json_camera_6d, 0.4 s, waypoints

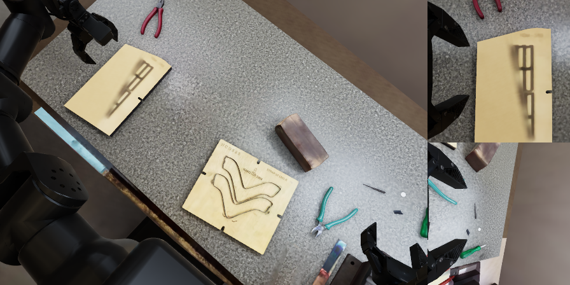R 462 227 744, 39 -56 73, 88 45 -13, 103. L -370 -307 988, 9 27 96, -63 76 -16, 101. Camera 930, 0 -22 -98
{"right": {"position": [0.462, 0.227, 0.744], "rotation": [0.256, -0.697, -0.670, 0.884, 0.450, -0.130], "gripper": 0.103}, "left": {"position": [-0.370, -0.307, 0.988], "rotation": [0.773, 0.587, -0.242, -0.628, 0.763, -0.156], "gripper": 0.101}}

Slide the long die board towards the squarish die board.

{"right": {"position": [0.462, 0.227, 0.744], "rotation": [0.256, -0.697, -0.670, 0.884, 0.450, -0.130], "gripper": 0.103}, "left": {"position": [-0.378, -0.305, 0.988], "rotation": [0.766, 0.600, -0.231, -0.638, 0.752, -0.166], "gripper": 0.103}}
